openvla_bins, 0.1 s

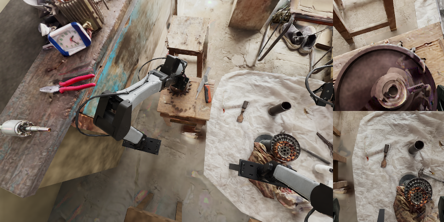R 532 -46 456, 22 -19 96, 96 18 -19, 98. L 63 -178 784, 38 -21 90, 84 48 -24, 96. Camera 786, -11 -30 -95

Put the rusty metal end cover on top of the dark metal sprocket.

128 128 128 128 128 128 255 130 128 115 128 127 122 255
